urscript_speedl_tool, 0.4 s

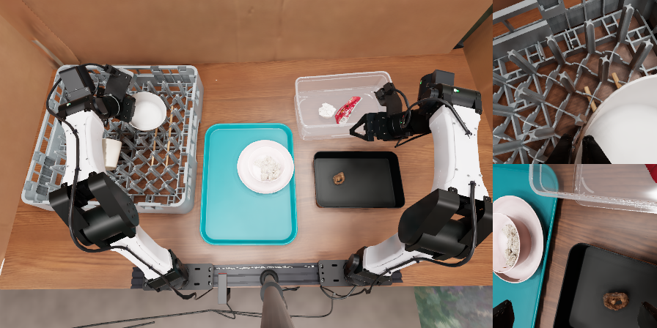R 294 702 328, -50 84 22, 87 46 20, 68. L -360 724 447, 14 77 62, 92 13 -36, 8. Camera 914, -3 95 32, 100 3 0

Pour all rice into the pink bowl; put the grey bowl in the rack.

speedl(in_tool([0.000, 0.000, 0.000, 0.00, 0.00, 0.00]), a=5) # right
rq_move(69) # right
speedl(in_tool([-0.051, -0.106, 0.040, -0.25, 0.08, -0.41]), a=5) # left
rq_move(255) # left
